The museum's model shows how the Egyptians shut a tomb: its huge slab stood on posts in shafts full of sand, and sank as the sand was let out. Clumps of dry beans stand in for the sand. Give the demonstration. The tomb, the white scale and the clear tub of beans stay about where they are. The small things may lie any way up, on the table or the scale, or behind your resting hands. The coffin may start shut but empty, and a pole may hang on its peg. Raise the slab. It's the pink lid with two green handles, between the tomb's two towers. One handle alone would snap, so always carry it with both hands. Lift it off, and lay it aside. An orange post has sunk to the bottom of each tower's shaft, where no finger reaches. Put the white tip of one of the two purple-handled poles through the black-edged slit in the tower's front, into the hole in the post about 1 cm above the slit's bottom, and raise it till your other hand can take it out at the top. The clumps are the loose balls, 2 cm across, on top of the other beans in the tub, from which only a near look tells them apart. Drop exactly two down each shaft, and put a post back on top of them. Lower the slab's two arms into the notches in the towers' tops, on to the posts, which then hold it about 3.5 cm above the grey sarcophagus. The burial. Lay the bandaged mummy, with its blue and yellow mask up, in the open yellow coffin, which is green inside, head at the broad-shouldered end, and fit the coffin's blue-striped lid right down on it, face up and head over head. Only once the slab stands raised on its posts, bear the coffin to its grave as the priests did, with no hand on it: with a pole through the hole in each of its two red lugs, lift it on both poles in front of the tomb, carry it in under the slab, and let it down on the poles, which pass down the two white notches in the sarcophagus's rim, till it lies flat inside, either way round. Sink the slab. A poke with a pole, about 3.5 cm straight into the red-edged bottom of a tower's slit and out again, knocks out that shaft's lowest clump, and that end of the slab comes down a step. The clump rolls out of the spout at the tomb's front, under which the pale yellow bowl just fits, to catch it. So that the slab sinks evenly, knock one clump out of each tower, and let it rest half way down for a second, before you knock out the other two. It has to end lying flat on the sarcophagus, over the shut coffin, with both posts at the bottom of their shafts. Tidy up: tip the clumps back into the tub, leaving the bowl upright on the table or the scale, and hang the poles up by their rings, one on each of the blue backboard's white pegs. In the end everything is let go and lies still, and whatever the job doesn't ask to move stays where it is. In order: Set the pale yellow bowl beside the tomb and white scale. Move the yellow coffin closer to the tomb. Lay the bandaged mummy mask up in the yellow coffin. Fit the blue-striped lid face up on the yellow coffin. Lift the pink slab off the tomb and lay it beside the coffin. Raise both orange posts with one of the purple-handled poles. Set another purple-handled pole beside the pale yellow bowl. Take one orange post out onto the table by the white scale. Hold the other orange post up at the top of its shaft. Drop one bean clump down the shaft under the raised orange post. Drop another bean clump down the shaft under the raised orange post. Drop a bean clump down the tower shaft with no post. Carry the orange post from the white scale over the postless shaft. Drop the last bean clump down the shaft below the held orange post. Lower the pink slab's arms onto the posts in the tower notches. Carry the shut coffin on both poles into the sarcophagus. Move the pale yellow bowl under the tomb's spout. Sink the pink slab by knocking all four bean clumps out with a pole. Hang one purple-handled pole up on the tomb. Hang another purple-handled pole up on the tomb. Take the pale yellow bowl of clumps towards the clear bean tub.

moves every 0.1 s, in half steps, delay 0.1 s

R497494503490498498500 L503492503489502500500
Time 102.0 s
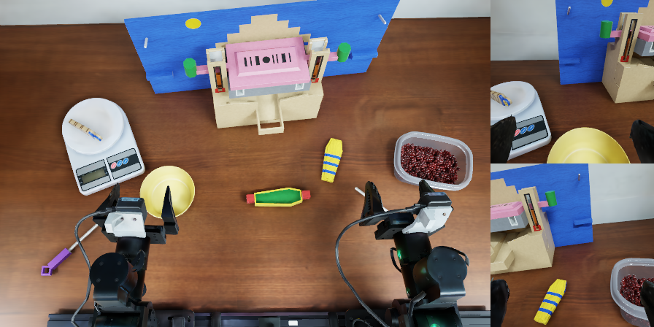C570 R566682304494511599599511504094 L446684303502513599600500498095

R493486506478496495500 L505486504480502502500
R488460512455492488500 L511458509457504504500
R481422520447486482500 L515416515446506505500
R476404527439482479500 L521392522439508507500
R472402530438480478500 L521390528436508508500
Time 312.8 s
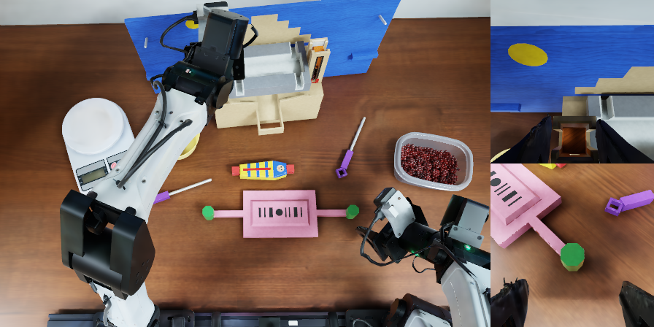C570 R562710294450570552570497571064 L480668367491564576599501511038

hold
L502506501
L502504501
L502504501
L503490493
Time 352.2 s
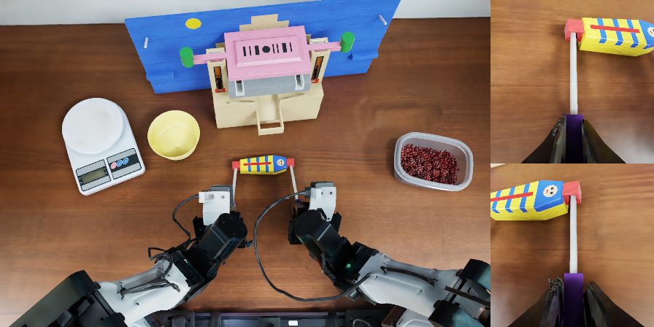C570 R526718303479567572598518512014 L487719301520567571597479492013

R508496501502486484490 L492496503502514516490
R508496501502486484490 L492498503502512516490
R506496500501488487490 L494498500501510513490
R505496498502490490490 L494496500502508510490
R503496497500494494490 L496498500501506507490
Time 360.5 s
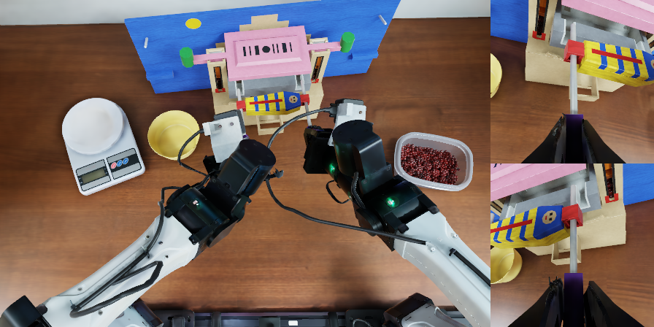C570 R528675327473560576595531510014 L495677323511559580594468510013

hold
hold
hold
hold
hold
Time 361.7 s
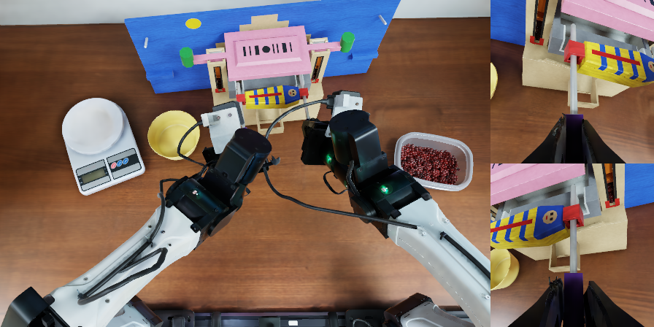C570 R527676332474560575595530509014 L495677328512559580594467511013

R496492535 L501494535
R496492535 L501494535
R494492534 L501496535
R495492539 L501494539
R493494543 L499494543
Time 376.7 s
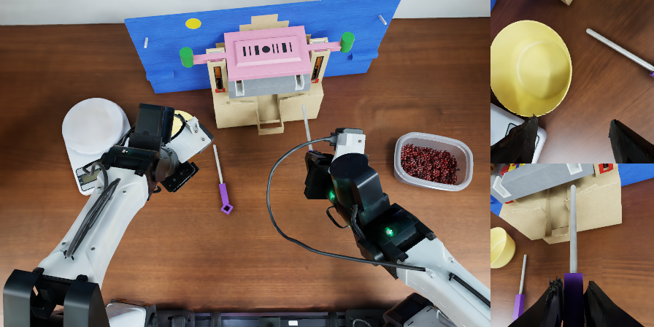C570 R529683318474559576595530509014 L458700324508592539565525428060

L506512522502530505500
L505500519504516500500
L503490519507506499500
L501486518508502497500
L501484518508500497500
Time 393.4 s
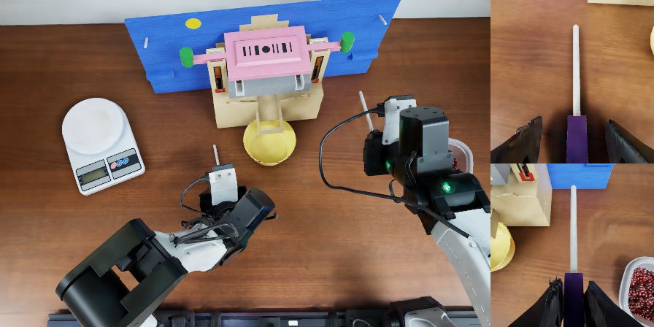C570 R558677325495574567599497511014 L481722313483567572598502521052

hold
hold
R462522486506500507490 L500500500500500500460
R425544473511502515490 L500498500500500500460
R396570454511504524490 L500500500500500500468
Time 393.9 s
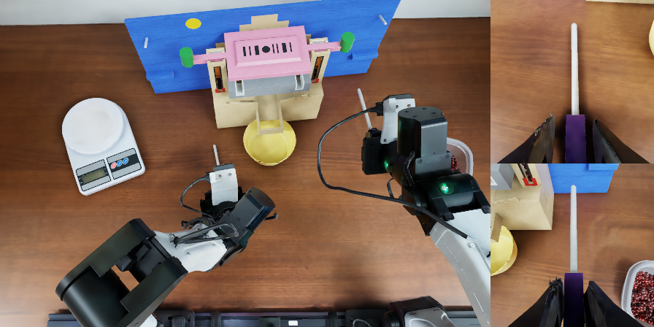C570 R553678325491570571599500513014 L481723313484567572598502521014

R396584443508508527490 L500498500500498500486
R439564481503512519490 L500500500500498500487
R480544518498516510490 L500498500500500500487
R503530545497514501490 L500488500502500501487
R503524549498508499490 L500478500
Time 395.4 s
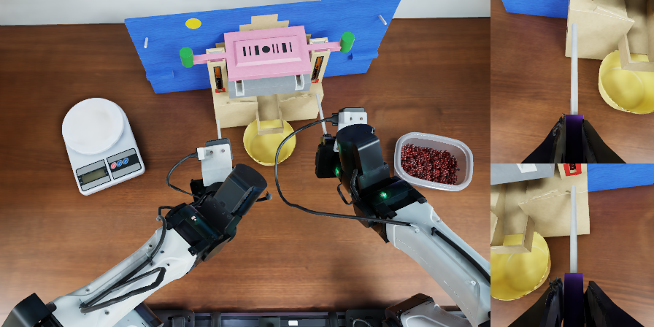C570 R538691330486566574599510509014 L483693316496567574598490514014

L511486557502508496490
L514480545503506497490
L515476530506506496490
L514474523506504496490
L509474519506502496490
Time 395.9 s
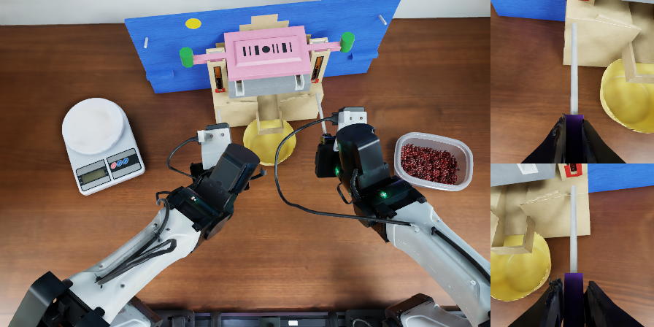C570 R538691330486566574599510509014 L483695323498568573599491512014

L510474517506502496490
L510474517507500494490
L510474517507500494490
L507480514504500495490
L503488508
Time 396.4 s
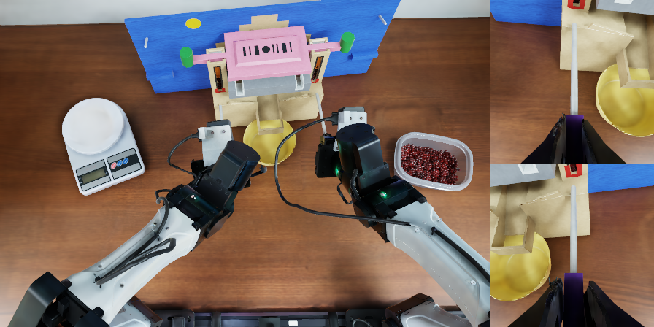C570 R538691330486566574599510509014 L484693325499567574599489511014

L502496505
hold
hold
hold
hold
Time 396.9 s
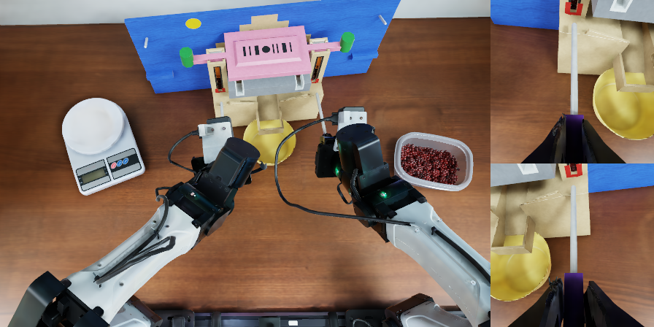C570 R538691330486566574599510509014 L484692325500567575599488511014

R499500508 L500500506
R498502514 L498502514
R497506529 L495506526
R500514537 L494510534
R503516534 L497510529
R505514524 L500508522
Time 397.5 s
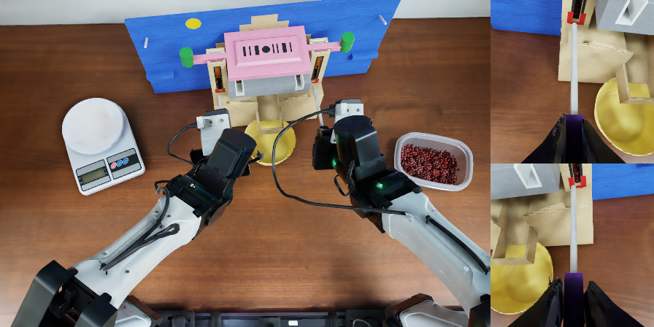C570 R537690334486565574599510510014 L483693330499566575598488512014

R504510512 L502504510
R504508506 L502500505
R505508504
R506508502
R506508502
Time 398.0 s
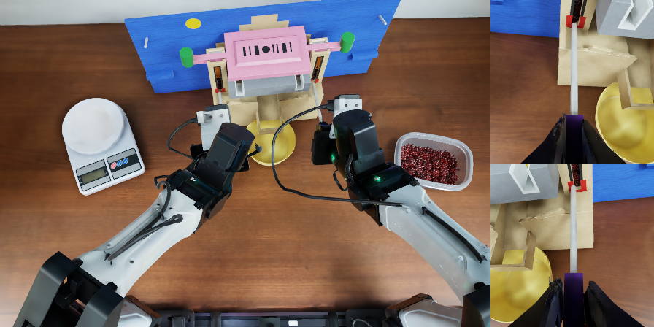C570 R537691336485565574599510510014 L483694332500567575599488511014

R506508502
R504506502
hold
hold
hold
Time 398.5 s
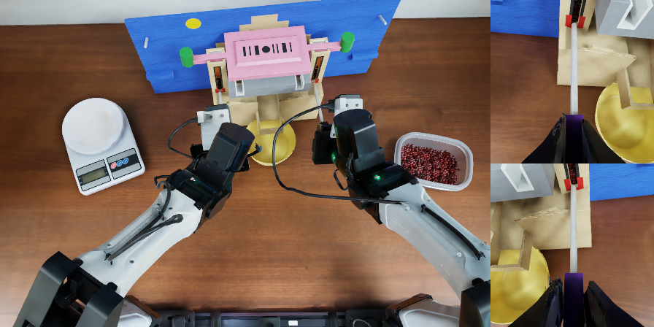C570 R537692337486566574599510510014 L483694332500567574599488511014

R501502503 L499500502
R501502507 L500502506
R500504511 L497502512
R498502514 L498504514
R498500514 L499504513
R498500514 L498502514
R498500516 L496502514
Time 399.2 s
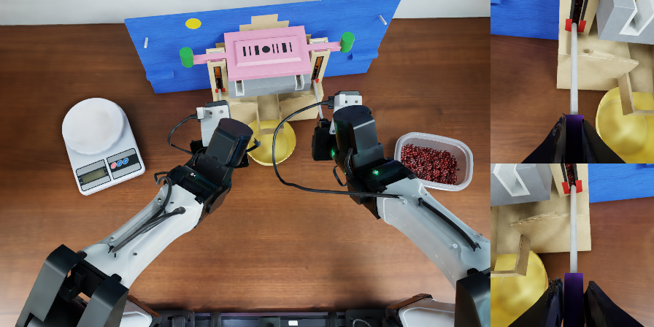C570 R537693339486566574599510509014 L483694335500567574599488511014

R498502516 L498502516
R499502519 L497502518
R499502519 L497502518
R499502519 L495502517
R499502513 L495502513
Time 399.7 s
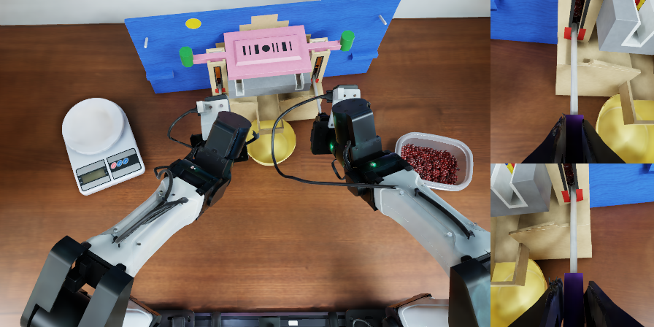C570 R537693343486566574599510510014 L483694338500567575599488511014

R499502513 L497502512
R498502514 L496502514499500502490
R498502516 L498502516
R498502514 L496502514
R499502513 L497502512
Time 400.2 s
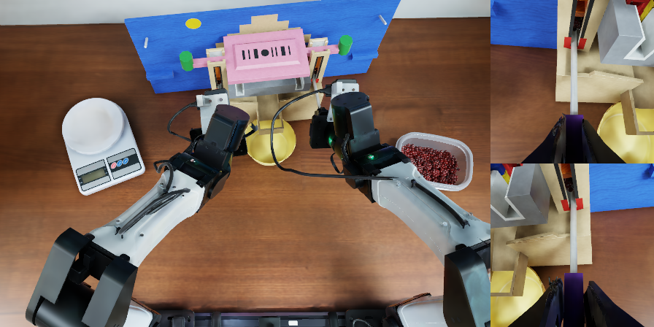C570 R537693346486566574599510510014 L483695341500567574599488511014

R499502508 L497502507
R500502504 L498504504
R501502503 L497504503
R501502503 L497504503
R501502503 L497504501
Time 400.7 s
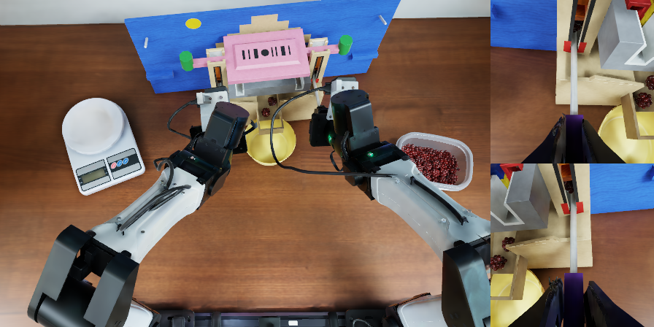C570 R537693346486566574599510510014 L483694342500567574599488511014

L497504501
L497504501
L497504501
L498504499
hold
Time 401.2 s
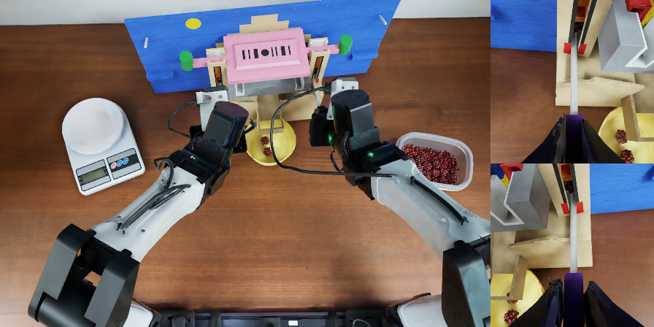C570 R537693346486566574599510510014 L483694342500567575599488511014

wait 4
R501502498 L499502493
R501502492 L500502489
R502500479 L502500475
R503500467501502498490 L505500463
R504500454 L505498452502498501490
R504498443503502499490 L503498441
R506496440 L505494437
R506494440504504500490 L504492439504498500490
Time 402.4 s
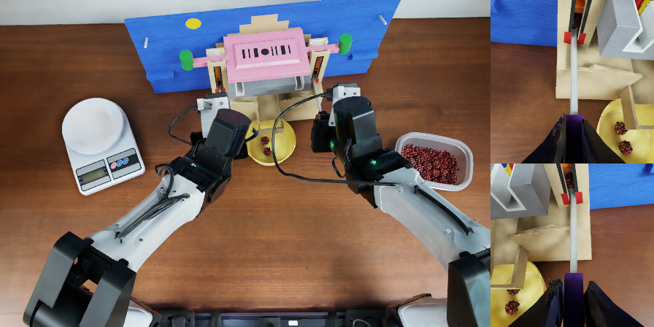C570 R537693341485566574599510511014 L483695337500566575599488511014

R505490441 L503488441
R507490442 L501486442
R506496450 L501486451
R508506456 L497492460
R508512464496504500490 L495496470
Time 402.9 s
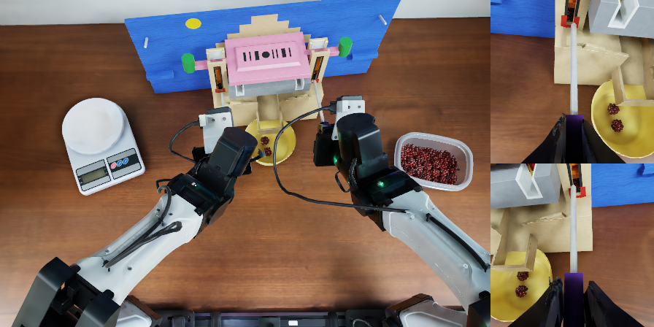C570 R537689335485562577599510511014 L485692330500565576599487511014

R506516470494504500490 L494502474
R506516474494504500490 L494502478
R506514474 L494502478
R506512476 L494500478
R503512477 L494500478
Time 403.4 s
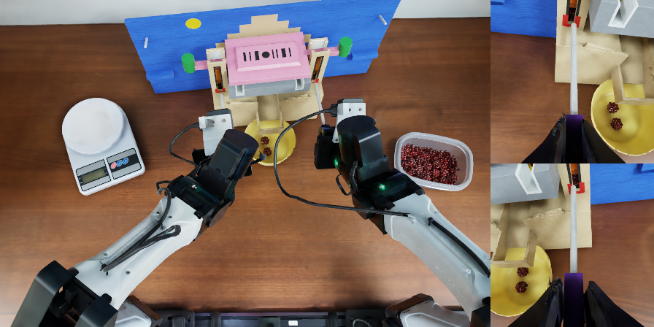C570 R538689334485564576599510511014 L485692329500565576599487511014

R503510482 L496500483
R503508488 L499500491
R503504493 L498502495
hold
hold
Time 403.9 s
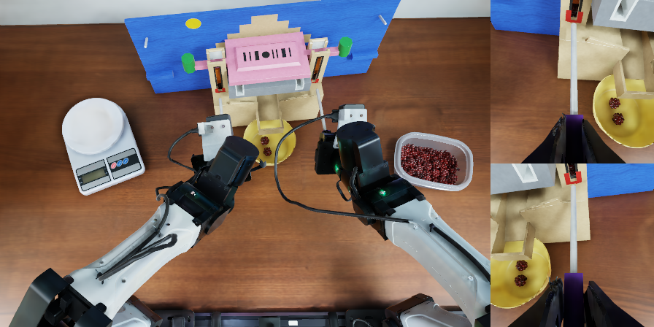C570 R538690331486564575599511509014 L484692327499565576599488512014

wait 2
R500504506 L500504506
R499506513 L500506511
R496510524 L497512523
R495516537 L497516533
R495514537 L496520535
R493500536 L498518530
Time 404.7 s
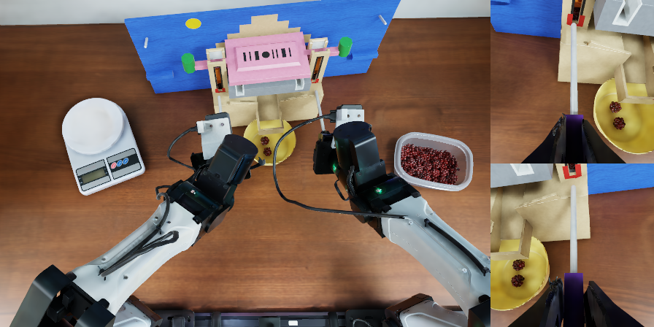C570 R538693333487565574599510509014 L483693329498564577598488513014

R497494529 L503508523
R498494525 L507502520
R499494523 L508500518
R499494523 L508500518
R499494523 L508500518
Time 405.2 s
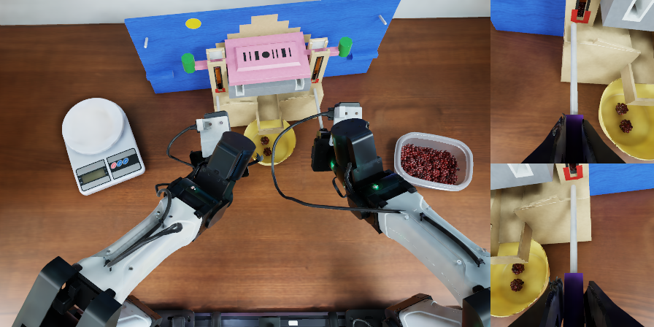C570 R537693335487565575599510508014 L483695330498565576599489513014

R498494516 L508500518
R498494510 L507496514
R498494506 L506492511
R496494505 L506494507
R498494504 L504494506
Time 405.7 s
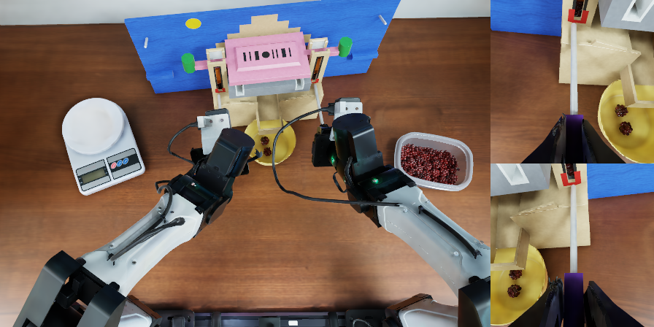C570 R537693336487565575599510509014 L483695331499566576599488511013

R498494504 L503494503
L501496503
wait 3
R501500503 L497498503
R501498507 L497498507
R502500512 L495498511
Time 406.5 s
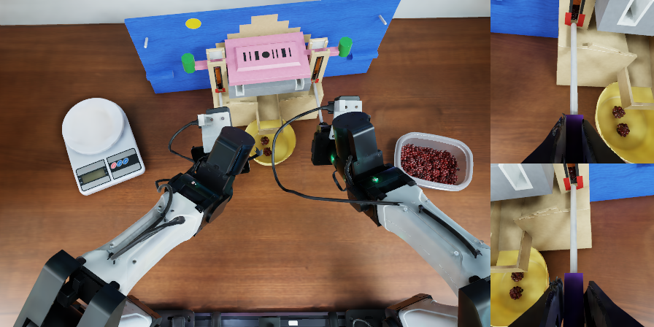C570 R537693337486565575599510509014 L484695332499565576599488511013

R500502515 L496500516
R499506513 L497502512497500501490
R499504513 L498504514
R498504514 L497502523
R499502517 L494504519
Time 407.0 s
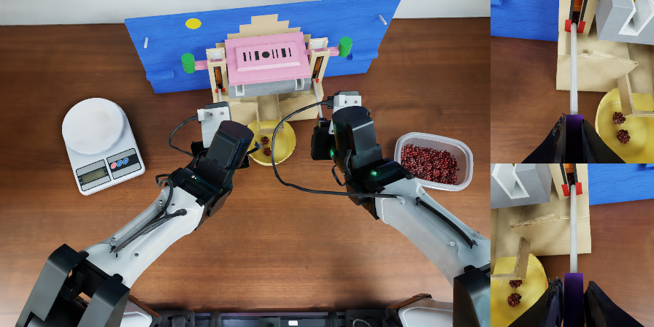C570 R537693340487565575599510509014 L483695335500565576599488511013

R499504517 L495502517
R499502517 L495502517
R499502519 L494502519
R499502513 L494502515
R499502513 L494502515
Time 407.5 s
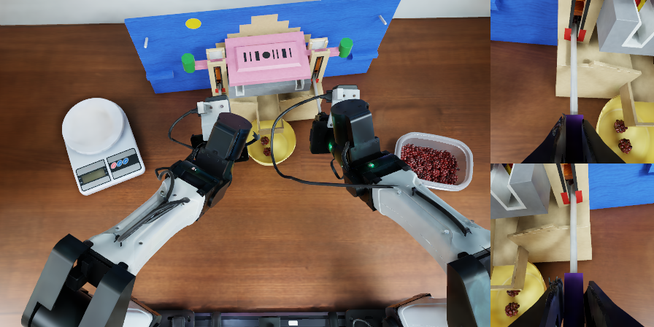C570 R537693343487565575599510509014 L483695338499566575599488511013

R498502514 L494502515
R499502517 L494504519
R500502515 L495504517
R500502511 L495504513
R500502506 L494504508
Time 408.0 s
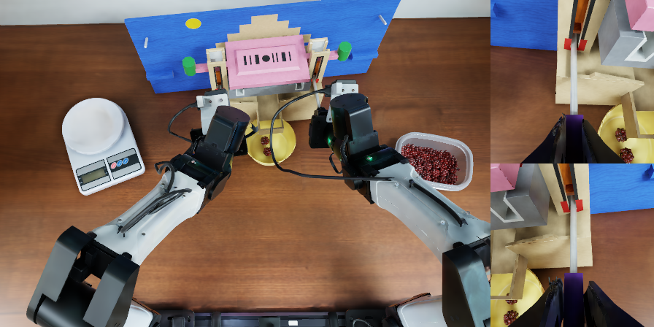C570 R536693346486565575599510509014 L483695341499566576599488511014

R500502504 L496504505
R500502504 L497504503
R500502504 L497504503
L497504503
L497504503
